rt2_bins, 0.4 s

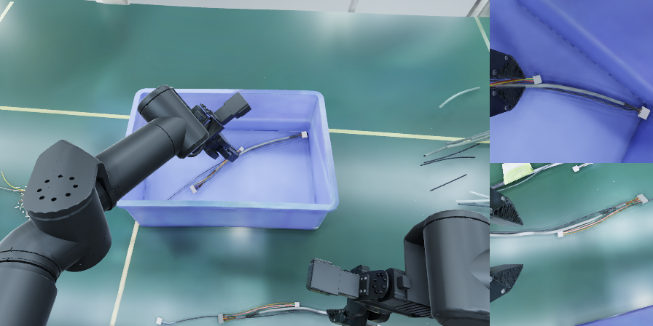R 254 -186 102, 5 19 -98, 98 -19 1, 50. L 621 55 29, 24 -34 -91, -81 -59 1, 11. Camera 164 -3 834, 47 3 -88, 5 -100 0

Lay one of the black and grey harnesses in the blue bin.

0 119 142 118 124 130 134 138 128 128 128 128 128 128 255
